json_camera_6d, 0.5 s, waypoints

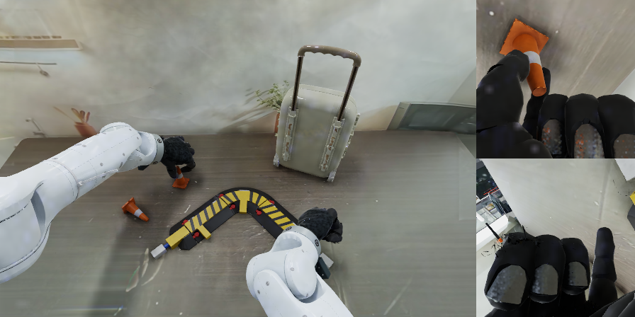R 192 200 672, 11 59 80, -62 67 -41, 39, tips 0 -137 201, 3 -181 194, 3 -134 103, 12 -132 88, 23 -131 82. L -178 47 845, -9 79 61, 49 -50 72, 14, tips -26 150 183, -25 165 177, -32 128 99, -19 132 92, -5 139 85. Camera 700, -2 -67 -74
{"right": {"position": [0.192, 0.200, 0.672], "rotation": [0.774, 0.455, -0.440, -0.623, 0.669, -0.405], "gripper": 0.039, "thumb": [0.000, -0.137, 0.201], "index": [0.003, -0.181, 0.194], "middle": [0.003, -0.134, 0.103], "ring": [0.012, -0.132, 0.088], "little": [0.023, -0.131, 0.082]}, "left": {"position": [-0.178, 0.047, 0.845], "rotation": [-0.867, -0.363, 0.343, 0.491, -0.497, 0.716], "gripper": 0.014, "thumb": [-0.026, 0.150, 0.183], "index": [-0.025, 0.165, 0.177], "middle": [-0.032, 0.128, 0.099], "ring": [-0.019, 0.132, 0.092], "little": [-0.005, 0.139, 0.085]}}

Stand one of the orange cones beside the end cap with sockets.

{"right": {"position": [0.221, 0.189, 0.664], "rotation": [0.868, 0.393, -0.303, -0.496, 0.691, -0.525], "gripper": 0.042, "thumb": [0.000, -0.137, 0.201], "index": [0.003, -0.180, 0.194], "middle": [0.003, -0.134, 0.103], "ring": [0.012, -0.132, 0.088], "little": [0.023, -0.131, 0.082]}, "left": {"position": [-0.172, 0.029, 0.816], "rotation": [-0.862, -0.363, 0.353, 0.499, -0.488, 0.716], "gripper": 0.005, "thumb": [-0.026, 0.150, 0.183], "index": [-0.025, 0.165, 0.177], "middle": [-0.032, 0.128, 0.099], "ring": [-0.019, 0.132, 0.092], "little": [-0.005, 0.139, 0.085]}}
